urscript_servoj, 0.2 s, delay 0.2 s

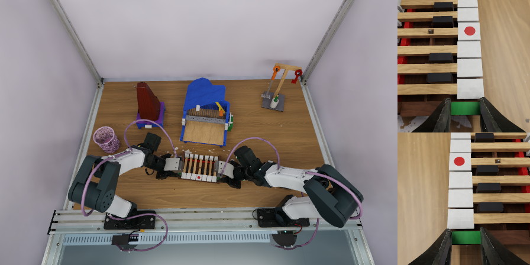R joints 41 77 21 3 -28 -33, 163 -63 35, 10 69 -71, 99 -13 1, 25. L joints -19 87 33 -24 44 74, 189 114 33, -9 -71 -70, -99 13 -1, 25. Camera -146 26 968, 50 0 -87, -1 -100 -1
servoj([0.7078, 1.3525, 0.3708, 0.0493, -0.4859, -0.5705]) # right
rq_move(184) # right
servoj([-0.3352, 1.5199, 0.5844, -0.4268, 0.7712, 1.2848]) # left
rq_move(183) # left

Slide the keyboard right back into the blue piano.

rq_move(204) # right
servoj([-0.3352, 1.5200, 0.5844, -0.4283, 0.7720, 1.2854]) # left
rq_move(202) # left
